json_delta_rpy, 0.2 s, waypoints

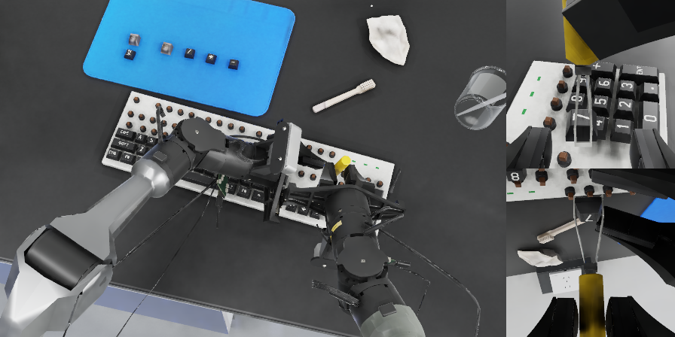R 459 -91 139, 82 18 -55, -12 98 16, 13. L 465 -62 68, 9 -88 -47, -100 -6 -8, 40. Camera 114 -38 990, 36 8 -93, 21 -98 0

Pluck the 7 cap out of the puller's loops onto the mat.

{"right": {"grip": 0.00}, "left": {"position": {"x": 2.2, "y": -13.7, "z": 10.4}, "rotation": {"roll": -2.3, "pitch": 0.4, "yaw": 0.7}, "grip": 0.41}}
